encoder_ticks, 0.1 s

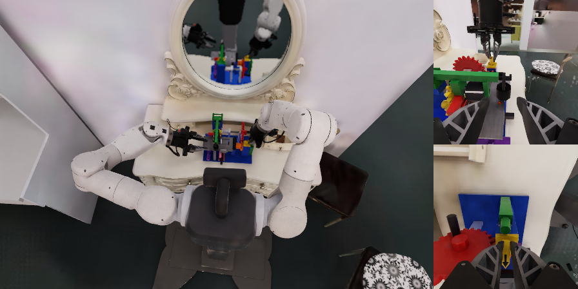R joints 49 -81 -82 -100 -89 4 -39, 407 -120 147, -1 28 -96, -100 -2 0, 10. L joints -9 -18 34 -104 -68 -12 -49, 357 96 182, 2 -93 -37, -100 -3 2, 37. Camera -199 12 1242, 47 2 -88, 6 -100 1
2608,1130,1113,907,1035,2094,1600,10,1947,1842,2435,861,1278,1911,1488,37

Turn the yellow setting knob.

2607,1129,1106,905,1032,2088,1603,23,1947,1842,2435,861,1278,1911,1488,37
